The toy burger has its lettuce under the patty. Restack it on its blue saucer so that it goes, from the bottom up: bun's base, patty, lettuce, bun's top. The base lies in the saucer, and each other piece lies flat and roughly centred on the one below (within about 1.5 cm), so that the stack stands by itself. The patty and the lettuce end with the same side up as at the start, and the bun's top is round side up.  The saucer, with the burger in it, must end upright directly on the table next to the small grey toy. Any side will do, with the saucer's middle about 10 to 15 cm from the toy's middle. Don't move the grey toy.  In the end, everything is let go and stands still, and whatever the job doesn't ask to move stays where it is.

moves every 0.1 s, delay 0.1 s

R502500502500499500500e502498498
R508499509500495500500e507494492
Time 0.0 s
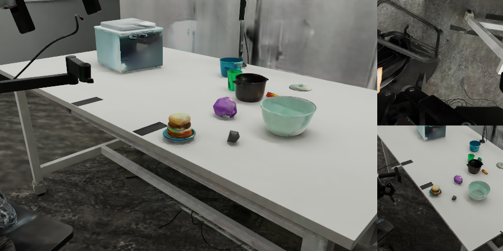C523 R462512352526596497557487582087e325449366

R516499519501490500500e515488483
R528499533502484501500e527481473
R540499545502478501500e542474464
R550502557503473502500e559469459
R558508567503469503500e576468459
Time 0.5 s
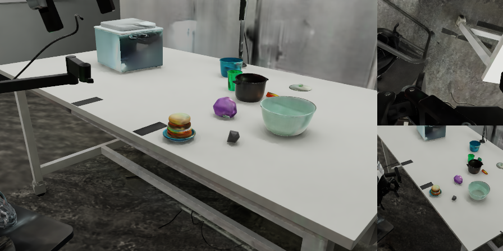C523 R468513364527596502541486590087e333445360

R563517578502466504500e592471464
R565527589501465504500e605477474
R564538600500463504500e613486487
R560550608499463504500e617497503
R552561614497462503500e616508520
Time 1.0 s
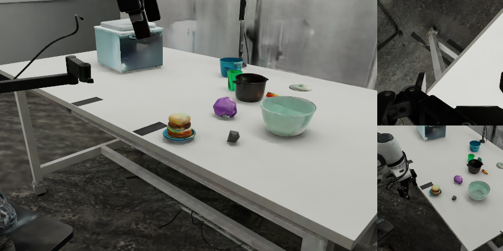C523 R485523397519597514500485599087e359438352

R540546581497473502500e586511521
R533552583496474501500e579519532
R526557587495472499500e571526541
R517567600494469498500e567534553
R507577605493468497500e562541563
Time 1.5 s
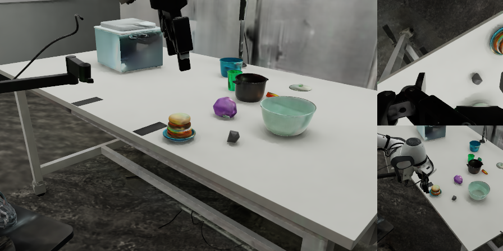C523 R492545432511598516464489593087e387443362

R501580599492469497500e552546566
R499575586492472496500e541547564
R499563570493476496500e530543556
R502548553495481496500e520536545
R507529535497486496500e512526531
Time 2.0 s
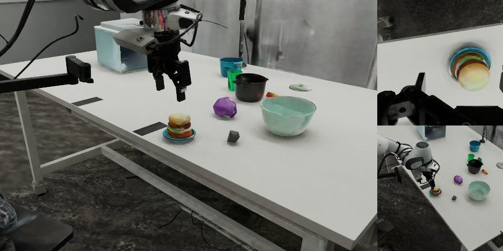C523 R484574463507599511436496577087e401455381

R512512519498492496500e507516518
R514500508499495496500
R514494503499497497500
R512493501499498497500
R510495501499498497500
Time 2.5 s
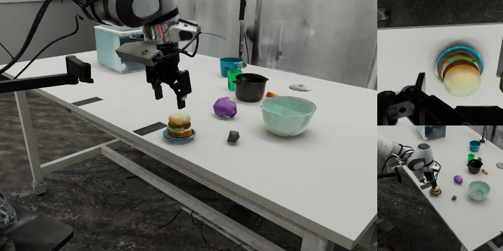C523 R485578468508599510432498573087e404460386

R508496501
R506497501
R504499502
R502500501
hold
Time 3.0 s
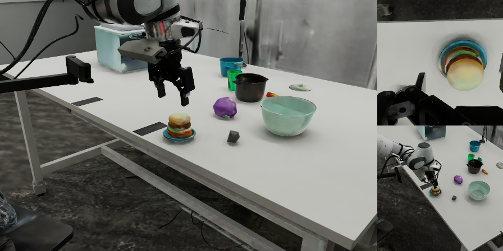C523 R487577468510599510430500572087e404461387

hold
hold
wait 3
R500504508501500500500
R501509515502499499500
R503519520503499498500
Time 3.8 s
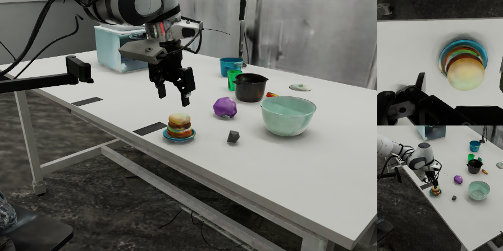C523 R487577469510599509430500571087e404462388

R505529523504499497500
R507537520504499497500
R508539516503500497500
R507530511503500498500
R507525509503501498500
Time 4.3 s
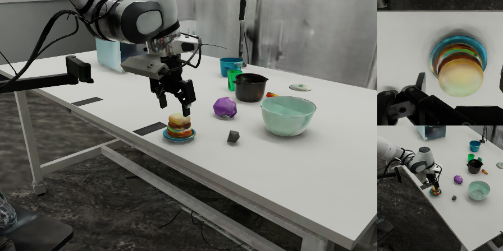C523 R488589474512599512429501570087e407467392

R507519508503501499500
R506516508
R505514507
R505512507
R504511506502501499500
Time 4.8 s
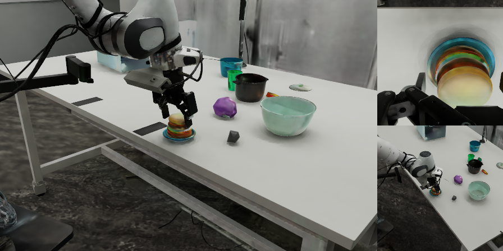C523 R489596475513598512429501570087e409472394

R504510506
R504510506503500498500
R504510506503500498500
R503507505
R502504504
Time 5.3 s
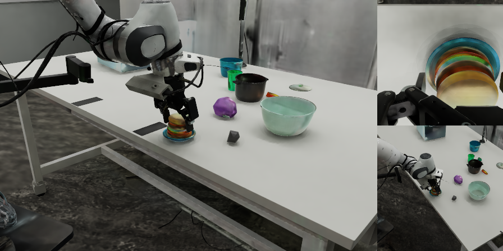C523 R490599476514598513429501570087e411474396

R502501503
R502499503
R501499502
hold
hold
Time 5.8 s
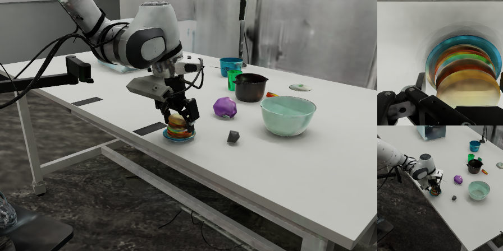C523 R491599477515598514428501570087e411475396

hold
hold
hold
hold
hold
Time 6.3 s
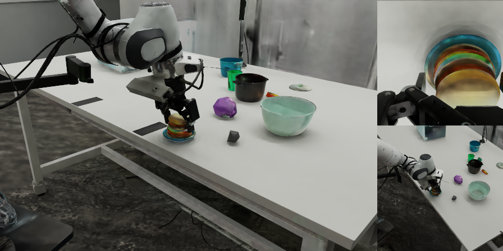C523 R491600477515598515429500570087e411475396

hold
hold
hold
R499501499499500500460
R499501499499500500460
R499501499500501500460
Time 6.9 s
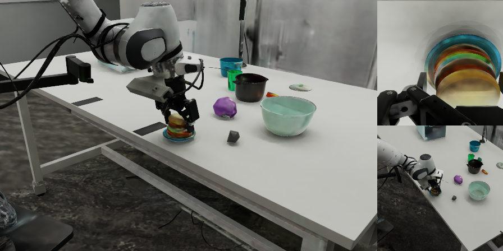C523 R491600477515598515428500570075e411475396

R499501499500501501460
R499501499500501501460
R499501499500501501460
R499494499500501501460
R499488499
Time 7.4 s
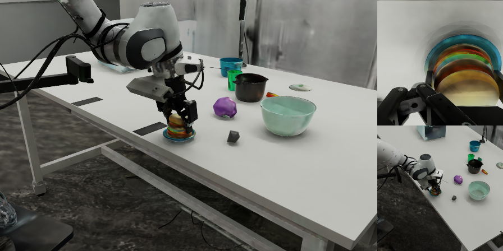C523 R491600477515598515428500570070e411475396

R497484513500499501490
R495480527500498501490
R493482541499496501490
R492487549499495501490
R494494551499495500490
R497506551499495500490
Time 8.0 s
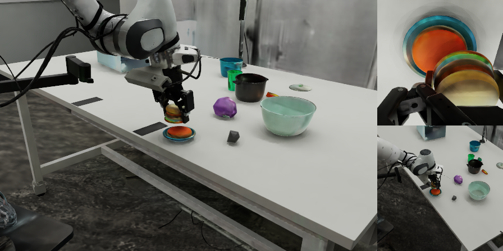C523 R487594488513598517425499566070e410477398

R500514549498496500490
R502517546498496500490
R504514537
R505515529
R506515522
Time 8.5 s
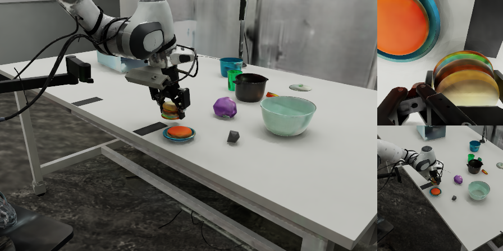C523 R485600502512598517421499562070e410487405

R505515518499500500490
R505510514
R504508511
R503506509
R503503507
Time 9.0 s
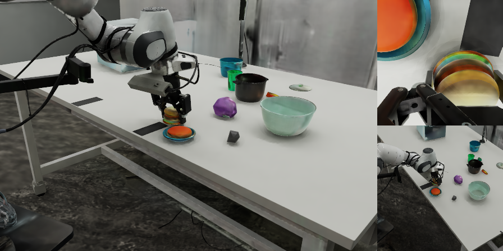C523 R486605505512598518421499561070e411494407

R502500506
R501499506
R501499505
R501499505
R500499505
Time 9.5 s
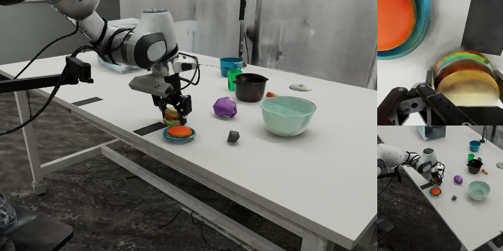C523 R486605505512598517421499561070e412495407

R500499504
R501500503
R501500502
R502500500500500499517
R501501499500500499517
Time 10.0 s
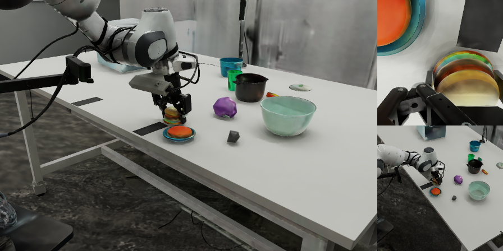C523 R486605507512598517421499561070e412497408

R501501498500500499517
R501501499500500500512
R500494498
R500487498
R500487498
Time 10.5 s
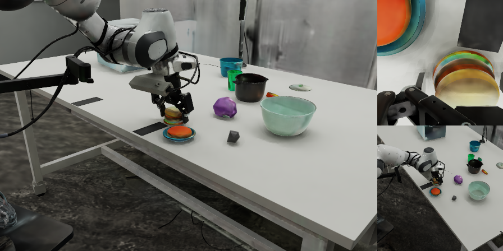C523 R486605507512598516421500561087e412497408

R499488497
R498491496
R497493495
R497494495
R497494495
